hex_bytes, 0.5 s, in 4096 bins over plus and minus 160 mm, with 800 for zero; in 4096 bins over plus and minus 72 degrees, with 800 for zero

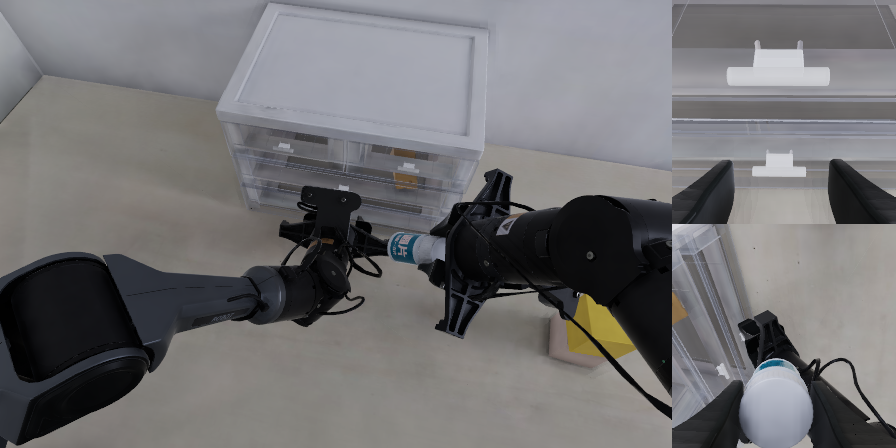R 113 421 222, -28 86 42, -36 31 -88, 35. L 9 589 370, 15 59 80, 98 1 -19, 49. Camera 634, 0 85 53, 100 0 0

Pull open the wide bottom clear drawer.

8087F47FC8017FC80EFFF8037F77FB8008008007CE
